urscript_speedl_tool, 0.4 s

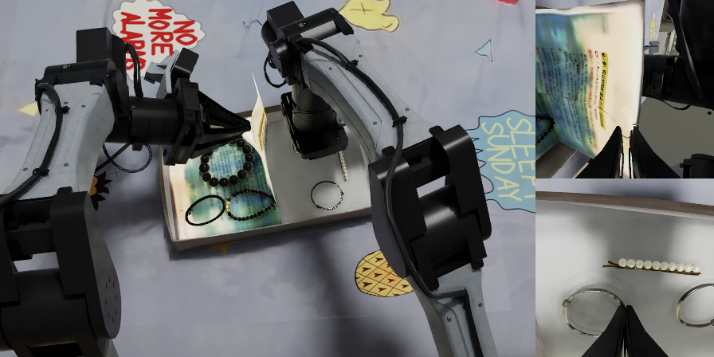R 28 834 419, 1 100 -7, 28 -7 -96, 3. L -71 711 393, 90 42 13, 40 -91 13, 8. Camera 1122, -4 91 41, 100 5 0

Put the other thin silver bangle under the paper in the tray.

speedl(in_tool([0.000, 0.000, 0.024, -0.01, 0.01, 0.02]), a=5) # right
rq_move(255) # right
speedl(in_tool([0.000, 0.000, 0.000, 0.00, 0.00, 0.00]), a=5) # left
rq_move(248) # left
